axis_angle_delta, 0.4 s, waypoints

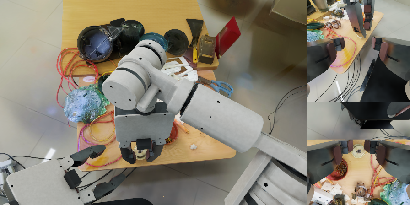R 383 -137 38, -24 0 -97, 4 100 -1, 41. L 365 -35 78, 39 -68 -62, -87 -50 0, 102. Base. Camera 234 -71 813, 42 -16 -90, -12 -99 12

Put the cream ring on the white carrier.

right position: 0.1 -0.2 0.0; rotation: 0.69 0.67 0.27 0.1; gripper: 4.0
left position: 0.0 0.0 -0.1; rotation: 0.57 0.79 -0.24 0.4; gripper: 10.1
base: 0.0 0.0 0.0
